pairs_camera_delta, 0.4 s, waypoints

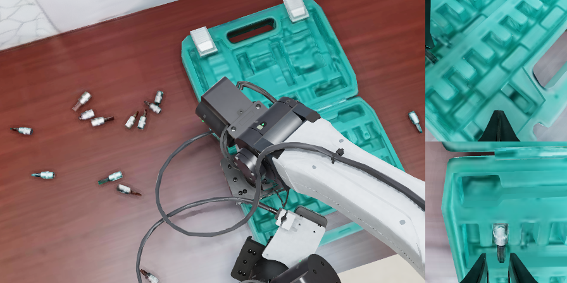R 69 59 735, 1 26 97, 94 -34 8, 18. L 104 143 715, 29 -36 89, 90 41 -12, 0. Camera 769, -1 -27 -96

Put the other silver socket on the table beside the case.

R: position x=+5 y=+8 z=+16 rotation rx=-0.8 ry=+0.6 rz=-0.7 grip=+1 | L: position x=-4 y=+10 z=+9 rotation rx=-2.8 ry=-1.6 rz=+0.7
